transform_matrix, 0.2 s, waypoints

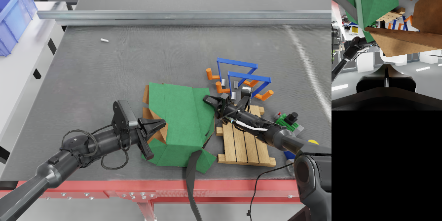R 439 -198 145, 74 66 -16, 0 23 97, 3. L 311 -24 232, 36 -92 -17, 93 36 1, 0. Camera 0 -9 746, 57 -5 -82, -10 -99 -1
right matrix: -0.677 0.004 0.736 0.439 0.716 0.235 0.657 -0.198 -0.170 0.972 -0.161 0.145; gripper: 0.003
left matrix: -0.055 0.931 0.360 0.311 0.162 0.364 -0.917 -0.024 -0.985 0.008 -0.171 0.232; gripper: 0.000

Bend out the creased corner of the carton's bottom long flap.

right matrix: -0.678 0.000 0.735 0.429 0.714 0.237 0.659 -0.198 -0.174 0.971 -0.161 0.140; gripper: 0.000
left matrix: -0.060 0.932 0.358 0.302 0.165 0.363 -0.917 -0.021 -0.984 0.004 -0.176 0.232
